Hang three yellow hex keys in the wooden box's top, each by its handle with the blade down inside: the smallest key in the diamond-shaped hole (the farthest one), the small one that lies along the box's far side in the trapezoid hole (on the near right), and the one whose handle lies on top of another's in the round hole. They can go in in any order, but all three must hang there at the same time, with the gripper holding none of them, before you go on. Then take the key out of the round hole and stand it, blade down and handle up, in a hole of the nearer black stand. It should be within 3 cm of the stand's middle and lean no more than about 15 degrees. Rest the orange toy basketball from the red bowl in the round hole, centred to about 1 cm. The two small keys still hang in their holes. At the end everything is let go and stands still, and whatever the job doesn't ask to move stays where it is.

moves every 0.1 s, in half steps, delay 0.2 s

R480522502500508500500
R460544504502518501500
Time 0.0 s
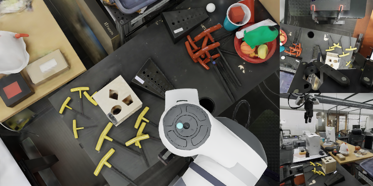C583 R531703246513599495433505426088e617622179

R450554504502520501500
R440568503500528500500
R433572501500532500500
R433570501502534501500
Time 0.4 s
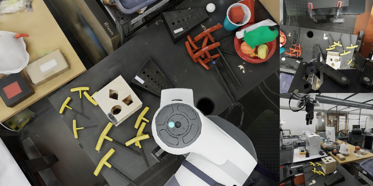C583 R527708247513599495428506430088e614621181

R433572501502536501500
R433572501502538501500
R435568502502538501500
R435570502501540503500
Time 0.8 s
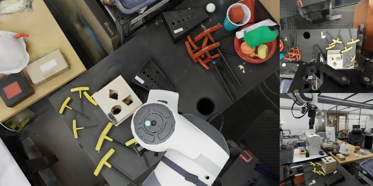C583 R518719247513599494418507443088e607621187

R432572503501540503500
R434568504499538502500
R433570505499538502500
R429572505499540502500
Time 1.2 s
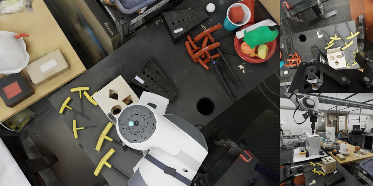C583 R510730247511599494409508459088e599621192

R431570504501538503500
R430572503502540501500
R430574503502540501500
R430570506502538501500
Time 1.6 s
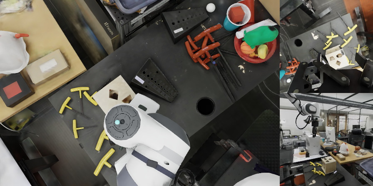C583 R502741247509599493403507477088e591623199

R429572508503536499500
R428574510503538499500
R431572509503536499500
R431574509503536499500
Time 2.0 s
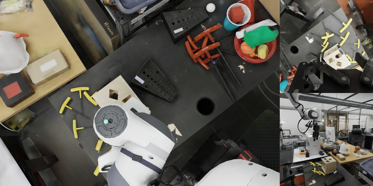C583 R493752247507599492400507496088e582627205

R432574512503538499500
R435570514503536499500
R434572515506538499500
R433576517506538499500
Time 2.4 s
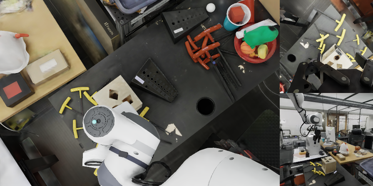C583 R485763247505599491401507514088e573632211

R436572517506536499500
R433574517504536500500
R432576519504538500500
R436570519506536499500
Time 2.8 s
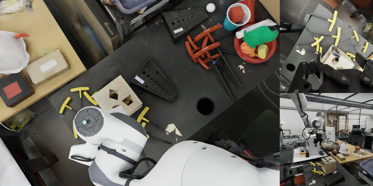C583 R476774248504600491406507533088e564639216

R435572518506538499500
R430574518506538499500
R433570517504536500500
R432574519504536500500
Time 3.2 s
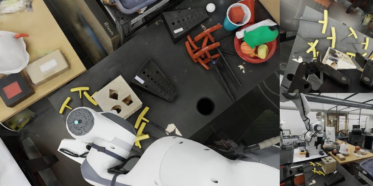C583 R469785249503600492413506549088e555647218

R430576518504540500500
R433570517503538502500
R429574515503538502500
R429576515503540502500
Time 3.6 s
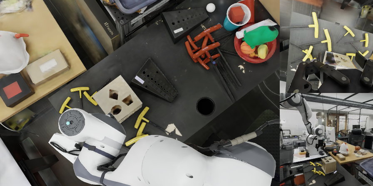C583 R461795250502600494424506564088e547657219

R434568515502538501500
R432572514503538502500
R429574515503542502500
R435566514503536502500
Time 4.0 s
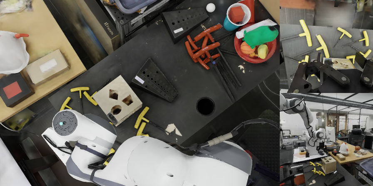C583 R453806251501600495437505577088e540668219

R433570513503540502500
R435570514504540500500
R442560514503536499500
R449556511503538499500
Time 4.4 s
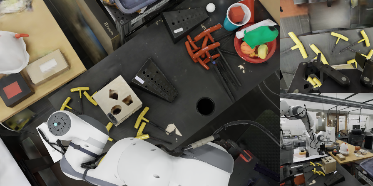C583 R446816252499600496453503588088e535680218

R457548509501538498500
R462540507501536498500
R471534505501528498500
R479528503500522500500
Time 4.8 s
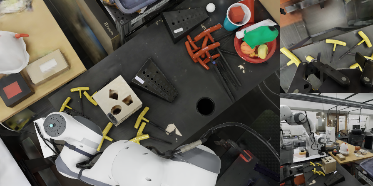C583 R440825254499600498470501595088e532691216

R486524503500516500500
R490520501500512500500
R492518502500512500500
R492516502500512500500
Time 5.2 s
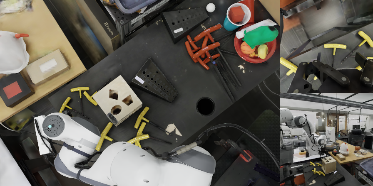C583 R438829254498600499479501598088e531698215

R490516501500510500500
R490510501500508500500
R492506502
R493500500
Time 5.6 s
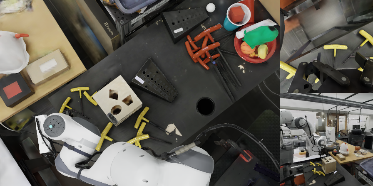C583 R438832254498600499483501599088e530701215

R493498500
R493496500
R494498501
R496498500
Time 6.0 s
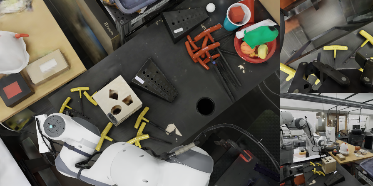C583 R437833254498600499484500599088e530702215

R496498500
R496498500
R496498500
R496498500
R496498500
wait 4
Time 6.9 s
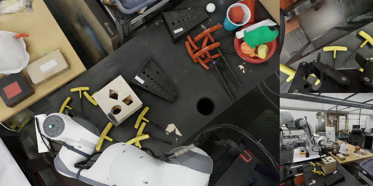C583 R437833254498600499485500599088e530702215

hold
hold
hold
hold
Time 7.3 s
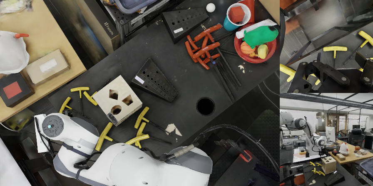C583 R437833254498600499486501599088e530703215

R498518499
R494536499
R493536500
R492542502501500503500
R491542504
R490538505
R490528505
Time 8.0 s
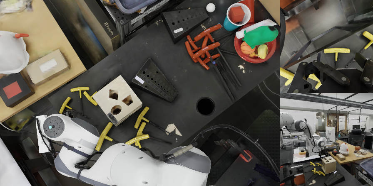C583 R437838253499600499485501599088e530708214

R490524505
R491520506
R491518506
R494516506
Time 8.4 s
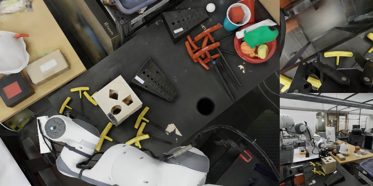C583 R436842253498600500485500599088e531714214

R496516507
R496518507
R496514507
R497510508
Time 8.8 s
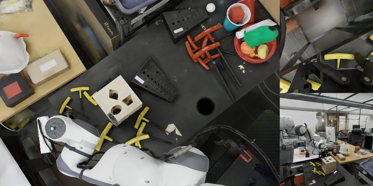C583 R435845253498600500485500599088e532718214

R497506508
R497502508
R497500508
R499498506
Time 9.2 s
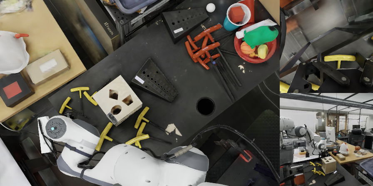C583 R435846253498600500485500599088e532720214

R500500507
R500500507
R500500507
R501500506
R501500506
R501500506
R501500506
R501500506
R501500506499502502460
R501500506499502502460
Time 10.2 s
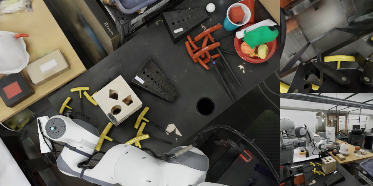C583 R435846253498600500485500599088e532721214

R500500504499502502460
R501500503499500502460
R500500500499500502460
R498500499499500502460
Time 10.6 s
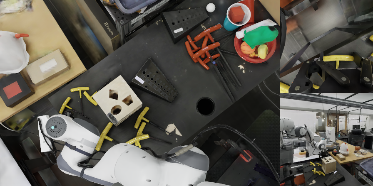C583 R435846254498600500486500599077e532720215

R504478498
R508454498499498502490
R511420497494494513490
R517388496488490523490
R529358492482484533490
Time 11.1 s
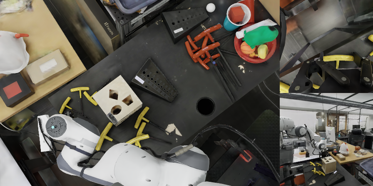C583 R435845255496600500486500599077e532718215

R545338488477480537490
R553372479481484526490
R571374469481482526490
R567368464482480533490
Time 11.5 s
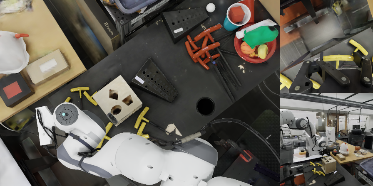C583 R431828260479597493482503598077e534699222

R564352469481478542490
R567334483481478545490
R561370486490482531490
R565378493492482532490
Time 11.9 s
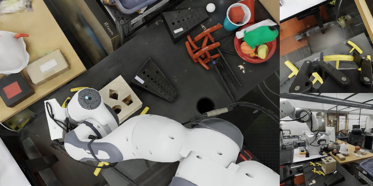C583 R436812259462591481475510596077e544682234

R565386493492480535490
R572386505488480542490
R586386525488480546490
R593406536489480545490
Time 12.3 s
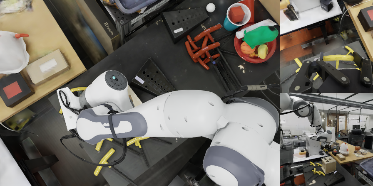C583 R443794262448580470467514593077e561671247

R591424535489480540490
R576442529490482536490e615502543
R565456524490482536490e597516534
R558462524490484536490
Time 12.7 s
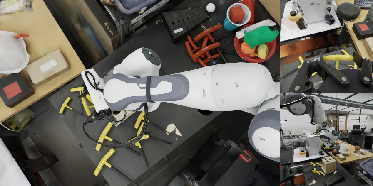C583 R456781272435565460458513590077e583669258

R553466528491484534490
R552466537489484540490
R548468540488486542490
R537474535488488538490
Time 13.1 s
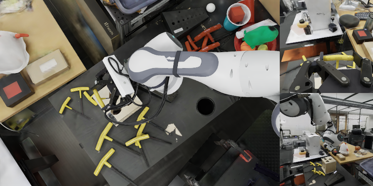C583 R467777278429551452450512586077e596673263

R528484527488486542490
R519490519487484544490
R506494509492486535490
R498508503492488532490
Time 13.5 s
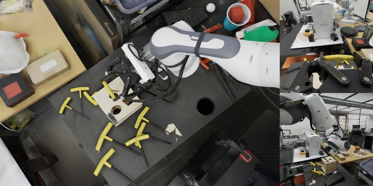C583 R475774285424533444444509582077e605681267

R493514496493488531490
R490516494494488529490
R490512494497490524490
R489514495499492516490
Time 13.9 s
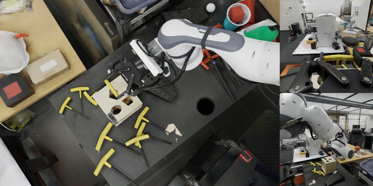C583 R477775286422516439439505579077e608693269

R489512495503494511490
R490510494505494508490
R491510492506494506490
R492508490505492503490e479506499
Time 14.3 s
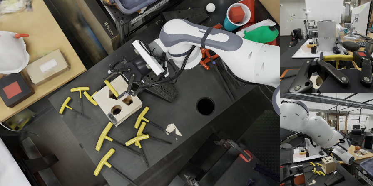C583 R477778287422508438438503578077e607702270

R492504490505494503490e481500500
R495502490506494501490
R495502490506494501490
R496500491504496500490
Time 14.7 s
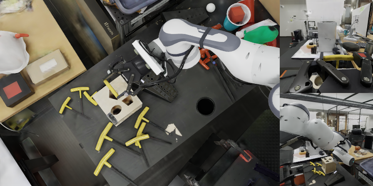C583 R476779287422506437437502578077e606705270

R498500492504496500490
R499500490504496500490
R497500489504496500490
R497500489504496500490
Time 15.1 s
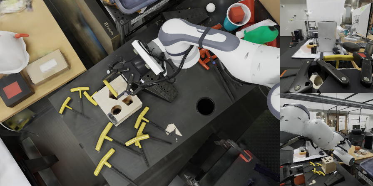C583 R476779287423506437437502578077e605705270

R497500489504496500490
R497500489504496500490
R497500489504496500490
R497500489
R500498493
R500498496
hold
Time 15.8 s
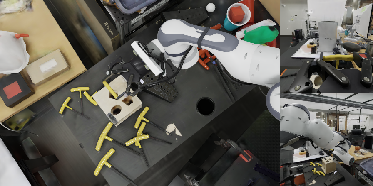C583 R475779286423506436436500577077e605705270

R504498500
R504498500
R503498499
R503498499
R503496499
R503496499
R503496499
R503498499
R501524498
R500550500498498499490
R500576500
R496588502
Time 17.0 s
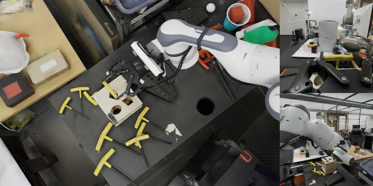C583 R475781286424507436436500577077e604706270

R496586502e457558490
R495576504e457552490
R496562507
R493548507
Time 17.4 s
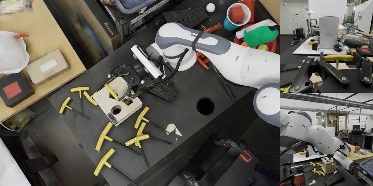C583 R476792285424507435435501576077e600712269

R496534507
R497530505e474520493
R500528504e474514493
R499530502
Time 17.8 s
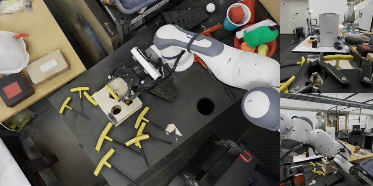C583 R476799286424507435435501576077e595716268

R497526501
R498524499
R500526500
R501526498e483512494
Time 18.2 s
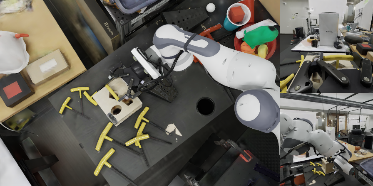C583 R476802286424507435435500576077e592718267

R501522498e484510495
R501518498
R499512497
R501508498
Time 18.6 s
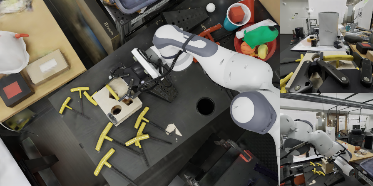C583 R476804286424506435435500576077e590719266

R502508497
R503510495
R503508495
R501508494
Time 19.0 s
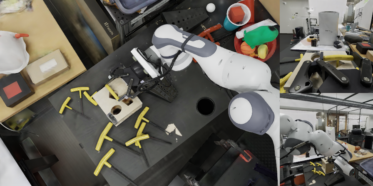C583 R475804287424506435435500576077e589719266

R500508496
R500508496
R500508496
R500508496
R500508496
R500506496
R499504497
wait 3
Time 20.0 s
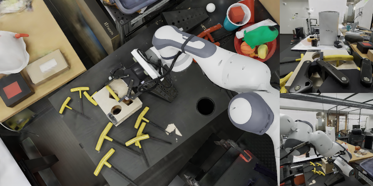C583 R476805286424506435435501576077e589720266

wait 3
R500500500500500500514
R500500500500500500510
R500500500500500500510
hold
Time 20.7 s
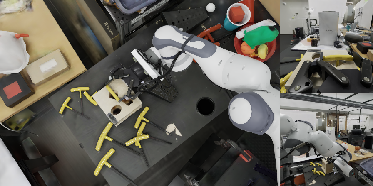C583 R476805286424506435435501576080e589720266

R513482506e500468507
R529464511501500498500e510446511
R537460513515488495488
R539458513529478492488
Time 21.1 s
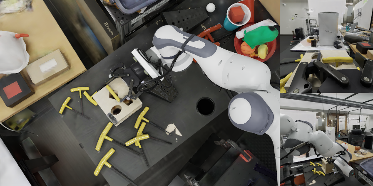C583 R476804287423505436436501577087e589719266

R531466507540470489478
R523478500547466489487
R510490499550464488476
R503498502550462488486
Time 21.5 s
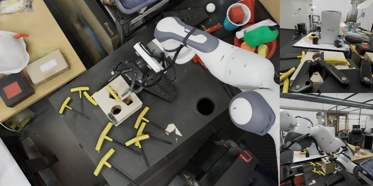C583 R479799290428513432431493572069e588713266

R497504508550462488475
R494506513551464489484
R491506518550464491475
R491506522550464491481
